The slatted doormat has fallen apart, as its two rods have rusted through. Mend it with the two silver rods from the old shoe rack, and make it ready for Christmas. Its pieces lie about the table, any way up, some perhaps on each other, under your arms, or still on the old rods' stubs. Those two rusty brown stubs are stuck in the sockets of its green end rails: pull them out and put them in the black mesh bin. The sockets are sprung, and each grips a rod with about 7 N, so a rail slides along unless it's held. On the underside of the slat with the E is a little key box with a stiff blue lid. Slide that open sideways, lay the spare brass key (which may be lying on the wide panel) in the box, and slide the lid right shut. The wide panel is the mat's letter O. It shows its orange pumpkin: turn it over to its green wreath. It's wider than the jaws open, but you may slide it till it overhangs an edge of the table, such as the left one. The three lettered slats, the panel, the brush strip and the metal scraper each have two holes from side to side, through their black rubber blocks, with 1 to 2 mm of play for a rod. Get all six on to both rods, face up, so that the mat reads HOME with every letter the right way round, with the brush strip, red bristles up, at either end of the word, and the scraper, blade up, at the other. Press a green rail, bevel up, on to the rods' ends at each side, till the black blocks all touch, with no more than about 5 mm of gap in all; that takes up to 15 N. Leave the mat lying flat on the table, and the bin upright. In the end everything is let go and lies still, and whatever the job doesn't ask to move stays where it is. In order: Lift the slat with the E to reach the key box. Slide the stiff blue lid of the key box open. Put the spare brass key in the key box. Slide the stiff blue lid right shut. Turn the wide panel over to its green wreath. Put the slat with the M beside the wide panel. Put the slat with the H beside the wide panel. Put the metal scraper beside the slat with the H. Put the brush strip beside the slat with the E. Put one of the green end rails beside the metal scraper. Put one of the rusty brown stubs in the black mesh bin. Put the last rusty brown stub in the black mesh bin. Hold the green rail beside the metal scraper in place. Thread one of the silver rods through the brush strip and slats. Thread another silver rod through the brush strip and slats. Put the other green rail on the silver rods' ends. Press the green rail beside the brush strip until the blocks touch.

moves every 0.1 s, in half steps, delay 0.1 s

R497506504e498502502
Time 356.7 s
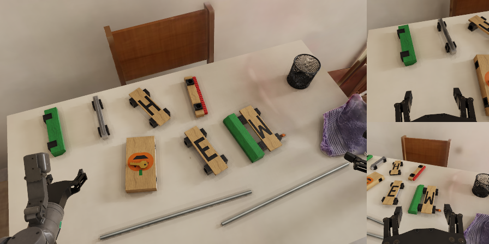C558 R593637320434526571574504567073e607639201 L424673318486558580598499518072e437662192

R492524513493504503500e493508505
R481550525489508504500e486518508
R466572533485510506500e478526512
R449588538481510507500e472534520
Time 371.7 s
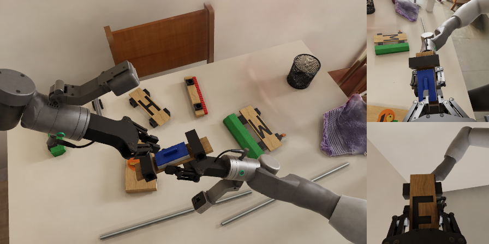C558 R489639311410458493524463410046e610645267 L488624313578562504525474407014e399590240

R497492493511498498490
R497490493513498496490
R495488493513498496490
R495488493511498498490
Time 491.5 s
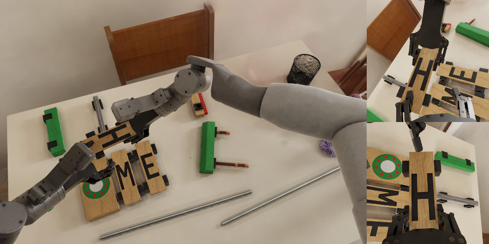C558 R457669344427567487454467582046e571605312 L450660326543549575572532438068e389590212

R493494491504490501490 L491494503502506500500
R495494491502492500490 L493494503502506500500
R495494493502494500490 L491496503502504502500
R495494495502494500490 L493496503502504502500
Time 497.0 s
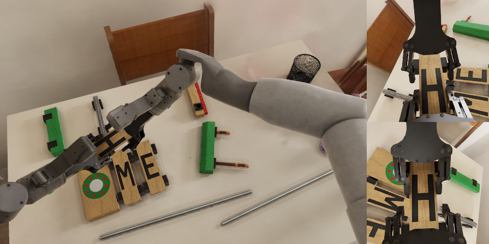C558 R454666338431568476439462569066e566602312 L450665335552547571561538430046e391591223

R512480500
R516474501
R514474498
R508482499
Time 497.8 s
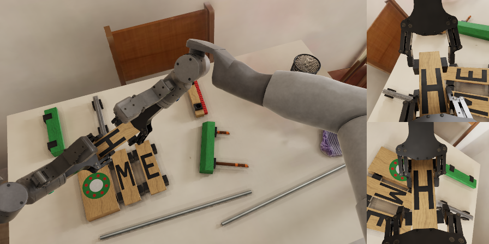C558 R460659339431569477439463570066e572599312 L450665335552547571561538430046e391591223

R518476501
R514478498500504502500
R518488501496512501500 L493506493500492498490
R524496504494520501500 L484510487499484496490
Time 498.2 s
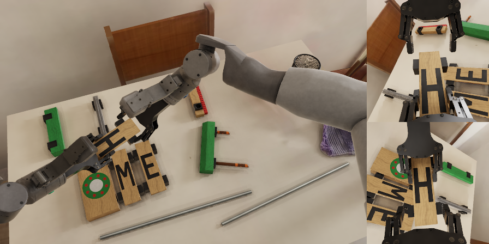C558 R463656340430569480442463573066e577597312 L450665335552547571561538430046e391591223

R526498504494522501500 L483514481497480493490
R517500497496512501500 L490508488499486496490
R516500499496514501500 L490510486497486493490
R522502502494520501500 L482510485497480493490
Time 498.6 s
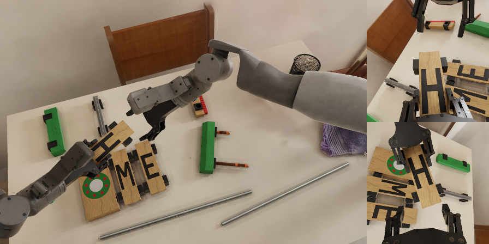C558 R468656342428568488454466582066e585597310 L447666332544546577571535439046e390593218

R528502503492522501500 L479514480497478493490
R514500498496514501500 L490510486499488496490
R514500498496514501500 L490512486499488496490
R520502501494520501500 L482512485499480494490
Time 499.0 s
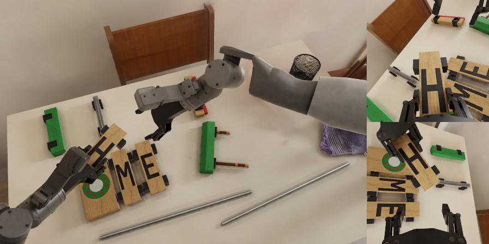C558 R473656343426567496466469589066e592598308 L443668330536545582580531448046e390594215

R526504504494522501500 L481514479497478491490
R514502498496512501500 L490510486497488493490
R516502499496512501500 L490510486497488495490
R522502504494520501500 L482510485499482494490
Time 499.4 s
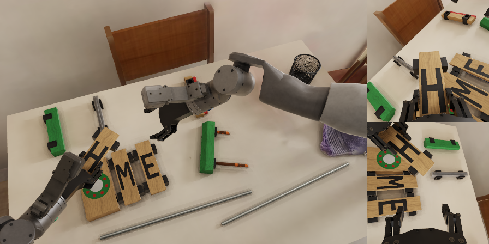C558 R477657344426567503478472593066e597598306 L440670327527544585587527458046e389596212

R526502502492524501500 L483514481497478491490
R514500498496514501500 L490510486499486496490
R514502498496512501500 L492508486499488496490
R522502502494520501500 L482510485499482494490
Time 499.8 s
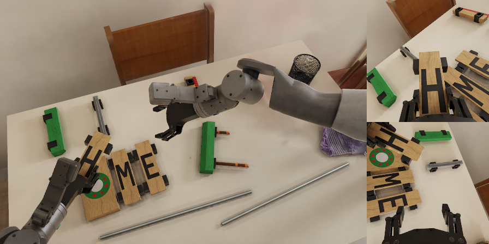C558 R482658346427567511492476597066e602599304 L436672324518544588593523470046e389597210

R526502502494522501500 L481514480497480493490
R514502498496512501500 L490510486497488495490
R514502500496514501500 L492508488499486494490
R522502504494522501500 L484510485499480494490
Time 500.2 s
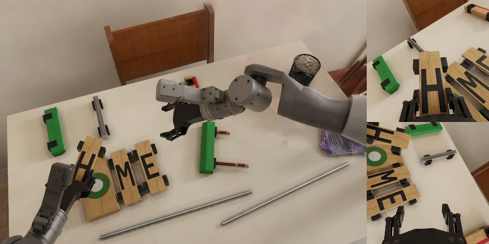C558 R486658347429568518505479598066e606600301 L433674321509545589596518481046e389598209

R526504502494522501500 L485514481497480493490
R514502498496512501500 L492506488499488496490
R514502498496512501500 L492506488499488494490
R520502503494520501500 L484508485499480492490
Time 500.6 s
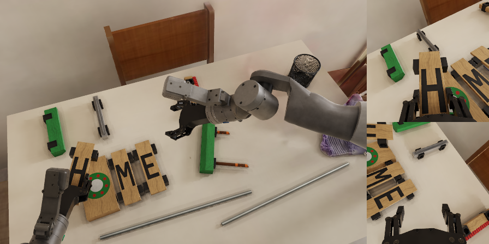C558 R490659348431568525518483597066e609601299 L430676318500546589599514493046e389599209

R526502504494522501500 L481512482499478494490
R514500500496512499500 L494508489499488496490
R503500496 L494508489499488496490
R497498495 L486508487499482494490
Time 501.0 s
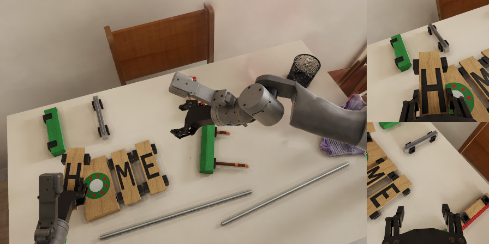C558 R495660350435569531530486594066e611602297 L426678315489546588599510507046e389601209

R495498495 L485512483499480492490e500514498
R496498497 L493508491499488496490e501512496
R496498497 L492510488497488495490
R496500497 L484510485499482494490
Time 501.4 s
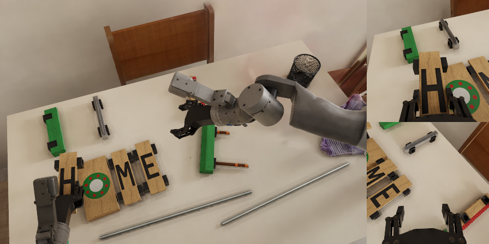C558 R495659349435569531530485594066e611602297 L423680313481548586598506519046e389603209

L485510483499480492490
L494508489499488494490
L497512493500492498490
L495518493498492498490
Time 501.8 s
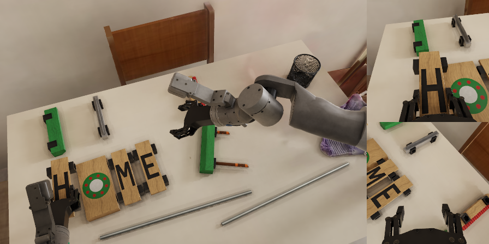C558 R494659349435569531530486594066e611602298 L419682310473549583595502530046e390604210

L493522493499492496490
L493516495500492498490
L496518497
L500518500
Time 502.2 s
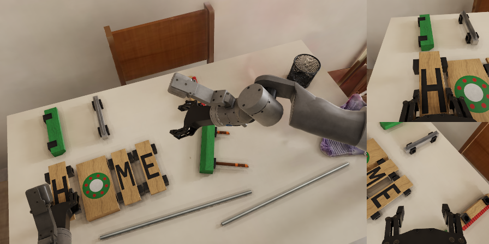C558 R494659349435569531529486594066e611602298 L418686308469550581594500535046e390606212

L500514500
L502514500
L504514503
L504514501
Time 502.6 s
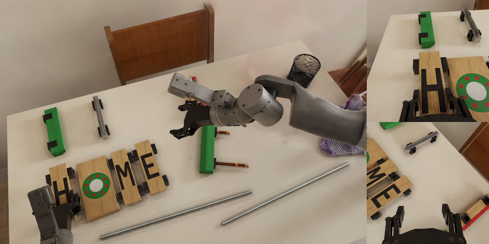C558 R494659349435569531530486594066e611602298 L418689308469550581593500536046e390607213

L502512500
L502510500
L502510500
L502510500
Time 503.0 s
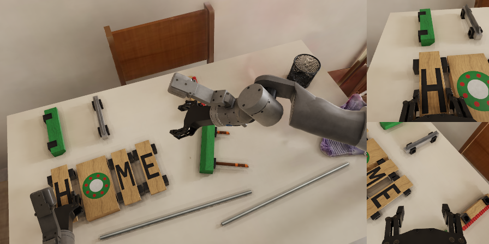C558 R494659349435569531530486594066e611602298 L418691308469550581593501536046e391608215

L502510500
L504508503
L504506503
L502506500
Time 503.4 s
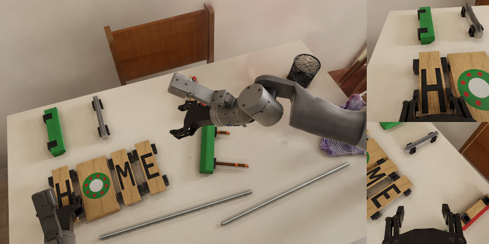C558 R494659349435569531530486594066e611602298 L418693308469550581593501536046e391609215

L502508500
L502510500
L504510503
L502510500
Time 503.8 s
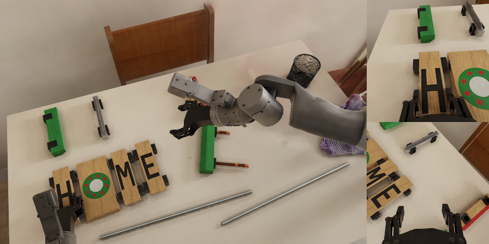C558 R494659349435569531530486594066e611602298 L418694308469550581593501536046e391610216

L502506500
L502504500
hold
hold
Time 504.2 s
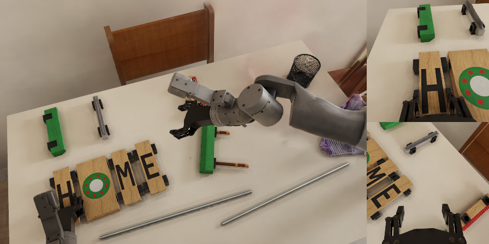C558 R494659349435569531530486594066e611602298 L418695308469550581593500536046e391610216

hold
hold
L502502498
L503500494
L503500496
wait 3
L498500498500500500514
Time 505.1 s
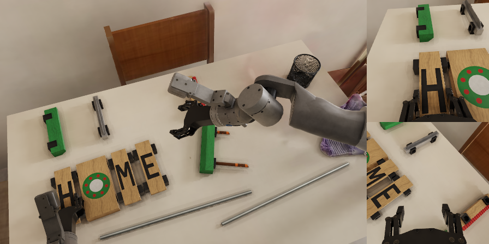C558 R494659349435569531530486594066e611602298 L418695308469550581594500535046e391610216

L500500498500500500509
L500500498500500500507
hold
hold
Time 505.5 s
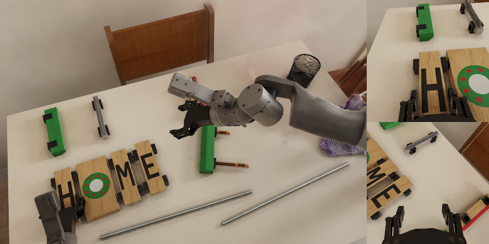C558 R494659349435569531530486594066e611602298 L418695308469550581594500535054e391610216

hold
L504480487
L509462473
L518454499498500500500
L525452529494502497500
L524462559495502495500
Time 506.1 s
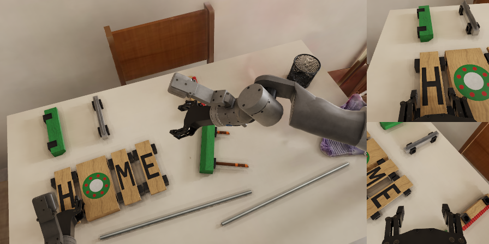C558 R494659349435569531530486594066e611602298 L421689306469552579594502535054e391608214

L518480574494502497500
L515488578494502497500
L515488578494502497500
L515488580494502497500
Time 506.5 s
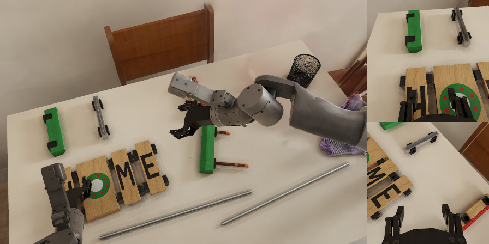C558 R494659349435569531530486594066e611602298 L424687317471558577594501535054e392606222

L513488577494500497500
L511488577494500497500
L515490578494502497500
L513490577494500497500
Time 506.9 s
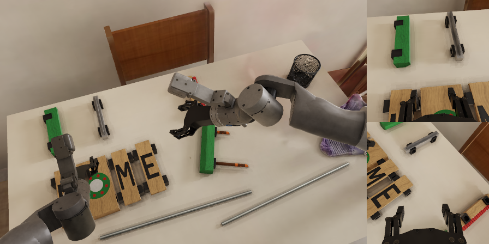C558 R494659349435569531530486594066e611602298 L427686333473564573594501534054e396606234

L513490577492500497500
L513490577492502497500
L513488577494500497500
L512490573494500497500
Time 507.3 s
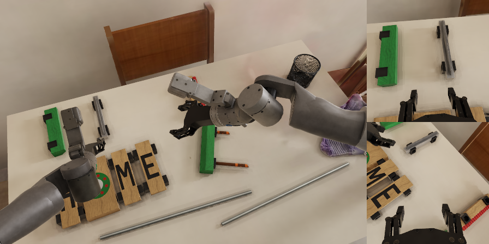C558 R494659349435569531530486594066e611602298 L430685348475569568594501533054e403606245

L513492565494500497500
L509492554496500499500
L509492544496500497500
L505494529
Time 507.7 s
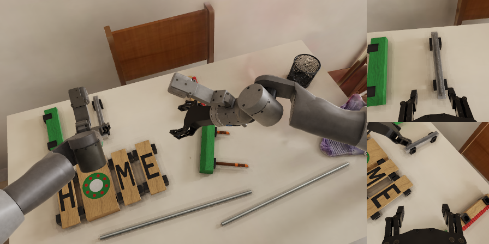C558 R494659349435569531530486594066e611602298 L432685359477572565595501533054e410606253

L504494525
L506496523498500500500
L506496521
L505496519498500498500
